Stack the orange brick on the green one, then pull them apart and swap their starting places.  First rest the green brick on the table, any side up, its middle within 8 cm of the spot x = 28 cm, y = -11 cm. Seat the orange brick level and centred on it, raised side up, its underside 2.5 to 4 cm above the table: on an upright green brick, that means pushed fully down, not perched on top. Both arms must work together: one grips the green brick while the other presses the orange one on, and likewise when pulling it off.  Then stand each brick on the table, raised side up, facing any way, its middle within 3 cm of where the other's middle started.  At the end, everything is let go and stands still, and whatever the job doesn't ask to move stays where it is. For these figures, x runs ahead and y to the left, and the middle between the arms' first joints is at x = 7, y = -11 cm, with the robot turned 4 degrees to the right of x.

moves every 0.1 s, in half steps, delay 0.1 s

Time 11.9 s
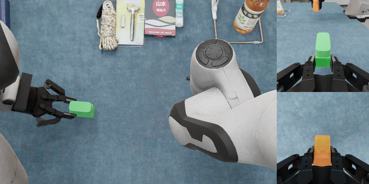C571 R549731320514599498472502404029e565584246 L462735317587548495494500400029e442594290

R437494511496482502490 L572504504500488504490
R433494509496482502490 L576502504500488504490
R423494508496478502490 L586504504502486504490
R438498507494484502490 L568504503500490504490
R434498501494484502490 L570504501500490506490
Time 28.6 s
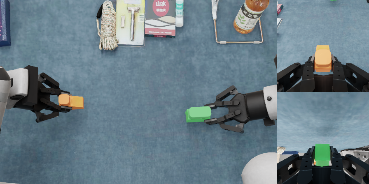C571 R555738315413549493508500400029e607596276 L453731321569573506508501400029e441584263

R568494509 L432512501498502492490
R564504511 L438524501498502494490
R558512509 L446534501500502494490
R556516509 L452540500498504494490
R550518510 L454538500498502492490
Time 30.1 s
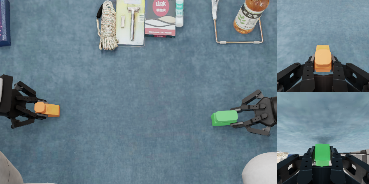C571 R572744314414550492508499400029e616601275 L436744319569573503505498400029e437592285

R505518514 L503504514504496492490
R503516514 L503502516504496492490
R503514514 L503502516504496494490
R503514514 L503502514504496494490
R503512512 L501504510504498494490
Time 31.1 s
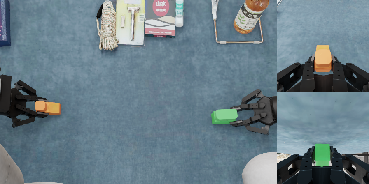C571 R572746316413550494507499400029e619604277 L436745321571570505507500400029e436594288

hold
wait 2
R500500500500500498540 L500500500500500502540
R500498500500500498540 L500498500500500502540
R500498500500500498540 L500498500500500502540
R500498498500500500540 L502498498500500500540
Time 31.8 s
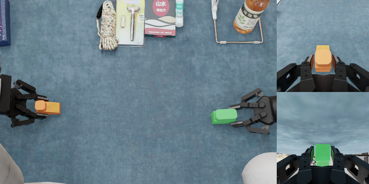C571 R572746316414550494507500400043e619604277 L436745321571570505507500400046e436594288

R508482496500500500536 L496484498500500500532
R514468497500500500525 L490470498500500500519
R528444497500500500513 L480446497500500500507
R538420498 L470420497
R550398498 L466394498
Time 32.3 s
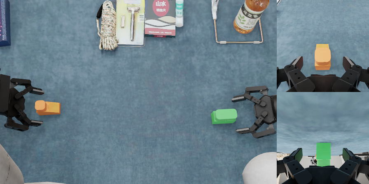C571 R574744317413549494506500400085e617602275 L433743320570571504505500400085e436593285

R556386497 L466376500
R552390495 L472380499
R544402492 L476390495502496496500
R527430489 L488422491
R512456491 L499450488
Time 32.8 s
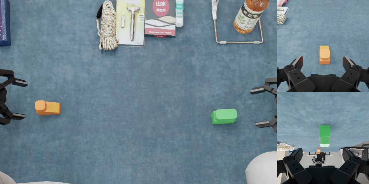C571 R583728318414550495506500400085e608594269 L426727322570571506506502400085e435587271

R500472490 L507470484
R497482490 L509482480
R495484488 L509484478494500498500
R497484488 L507484484
R499484490 L504484492
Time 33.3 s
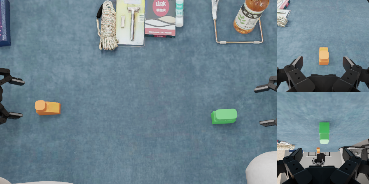C571 R583726318414550494507500400085e604592268 L427725320571571504506500400085e435586266

R500488492 L504486498
R502490494 L502492500
R500494494
R498498496
L498504500
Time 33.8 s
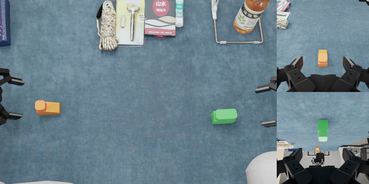C571 R584724317414551493507500400085e603591267 L427722320571570506507501400085e435585263

L498506500
R498502504 L498506500
R500502504 L498506500
R500502506 L498506500
R500502506 L498506500
R500502506 L498506500
R500502506 L498506500
R500502506 L498506500
R500502506 L496506500
R500502506 L498506500
R500502506 L498506500
R500502504 L498506500
R500502504 L498504500
R500502504 L498504502
R500502504
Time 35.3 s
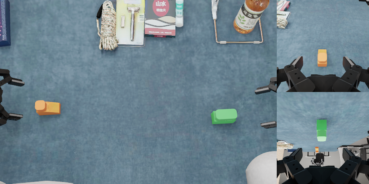C571 R583724316414551493507499400085e602591267 L427723320571570505507500400085e435585263

R500502504
R500502504 L498498504
R500502504 L498498504
L498498504
L498498504
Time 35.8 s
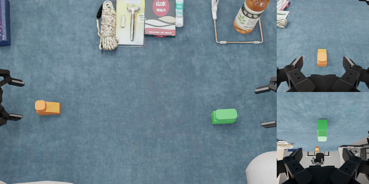C571 R583725317414550493507500400085e602591267 L427723320571571505507500400085e435585264

hold
hold
hold
hold
hold
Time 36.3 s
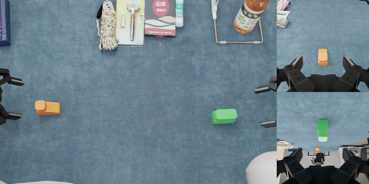C571 R583725317414550494507500400085e603591267 L427723320571571505507500400085e435585264

hold
hold
hold
hold
hold
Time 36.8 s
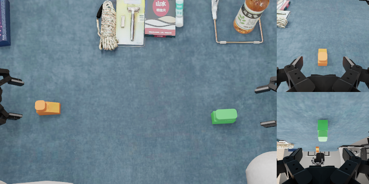C571 R583725317414550494507500400085e603591267 L427723320571571505507500400085e435585264

hold
hold
hold
hold
hold
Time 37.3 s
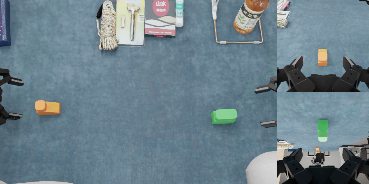C571 R583725317414550494507500400085e603591267 L427723320571571505507500400085e435585264

done
